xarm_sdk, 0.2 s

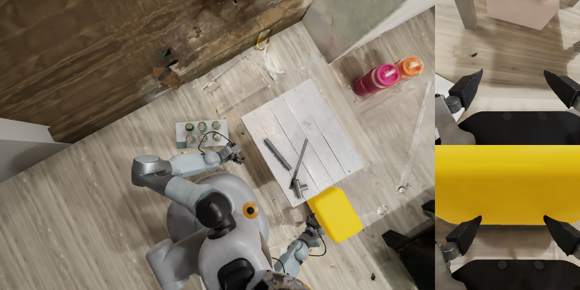R 453 -301 104, 75 0 -66, 0 -100 0, 92. L 231 317 150, 62 -13 -77, 6 -98 21, 92. Camera 93 363 1501, 2 4 -100, 88 -48 0
right.set_servo_cartesian([453.2, -301.0, 104.2, 179.6, -48.8, 0.4])
right.set_gripper_position(850)
left.set_servo_cartesian([231.2, 317.1, 150.3, 164.8, -37.0, 12.8])
left.set_gripper_position(850)

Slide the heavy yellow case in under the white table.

right.set_servo_cartesian([468.3, -300.5, 110.2, 179.8, -49.7, 0.2])
left.set_servo_cartesian([231.4, 317.0, 150.1, 164.8, -36.9, 12.8])
